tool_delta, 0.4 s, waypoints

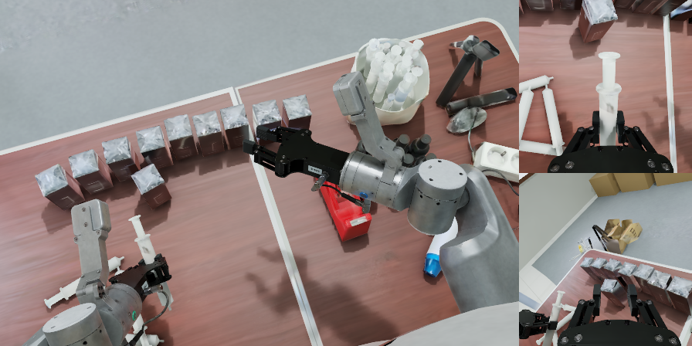R 1 720 299, -88 24 42, 48 47 74, 32. L -168 835 140, 9 85 51, 94 -24 23, 19. Camera 1012, 0 94 33, 100 0 0

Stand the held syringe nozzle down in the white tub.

R500500500500500500499 L556569510474519540486
